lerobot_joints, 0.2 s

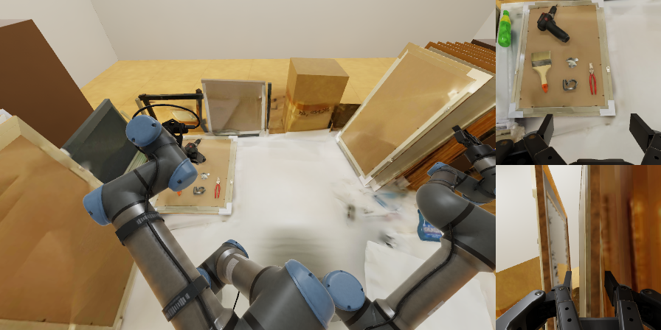R joints -143 -142 -56 34 141 32, 569 -876 452, 99 -1 16, 4 -93 -36, 41. L joints -46 -54 -110 -84 70 41, 381 308 441, 49 0 -87, -3 -100 -2, 87. Camera -128 58 972, 68 1 -73, 1 -100 -1
{"right_j1.pos": -142.6, "right_j2.pos": -142.4, "right_j3.pos": -56.5, "right_j4.pos": 34.0, "right_j5.pos": 141.1, "right_j6.pos": 32.2, "right_grip.pos": 47, "left_j1.pos": -45.9, "left_j2.pos": -54.4, "left_j3.pos": -109.9, "left_j4.pos": -83.6, "left_j5.pos": 70.0, "left_j6.pos": 41.1, "left_grip.pos": 100}

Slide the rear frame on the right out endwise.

{"right_j1.pos": -141.5, "right_j2.pos": -143.5, "right_j3.pos": -55.0, "right_j4.pos": 33.3, "right_j5.pos": 140.1, "right_j6.pos": 31.7, "right_grip.pos": 40, "left_j1.pos": -45.9, "left_j2.pos": -54.4, "left_j3.pos": -109.9, "left_j4.pos": -83.6, "left_j5.pos": 70.0, "left_j6.pos": 41.1, "left_grip.pos": 100}
